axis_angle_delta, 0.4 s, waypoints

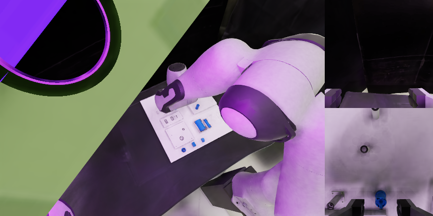R 502 -221 31, -14 2 -99, -13 -99 -1, 39. L 463 259 495, 85 2 -53, 1 -100 -2, 78. Camera 197 71 813, 39 -26 -89, -55 -83 0

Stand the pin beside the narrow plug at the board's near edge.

right position: 0.5 -0.1 -0.6; rotation: -0.72 -0.68 0.15 0.6; gripper: 4.0
left position: 0.0 0.0 0.0; rotation: 0.03 -0.98 -0.17 0.1
